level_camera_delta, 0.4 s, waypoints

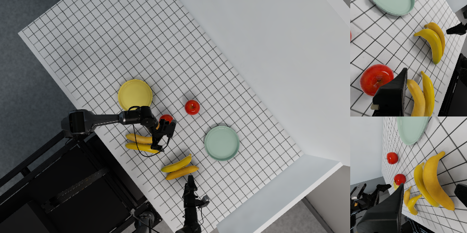R 69 1257 -267, 1 53 85, -10 84 -53, 98. L -49 1218 -66, 34 80 -50, -25 -44 -86, 99. Camera 1368, 0 100 4, 100 0 0

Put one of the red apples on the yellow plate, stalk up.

R500500500500500500501 L480498570536496500501
